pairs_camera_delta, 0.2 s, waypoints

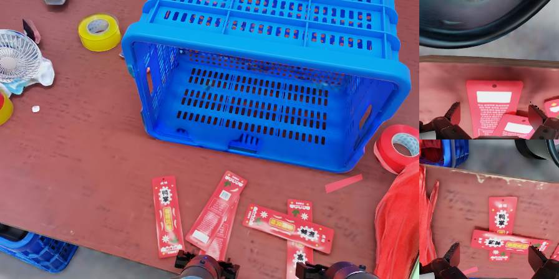R 251 276 782, 6 14 99, -99 -12 7, 88. L 3 300 933, 13 6 99, -97 -21 14, 88. Camera 965, 0 -54 -84

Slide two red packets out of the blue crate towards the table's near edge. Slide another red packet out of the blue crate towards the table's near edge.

R: position x=+1 y=-1 z=-1 rotation rx=+0.1 ry=-0.1 rz=-0.1 | L: position x=+1 y=-14 z=-22 rotation rx=+0.1 ry=-0.2 rz=-0.3
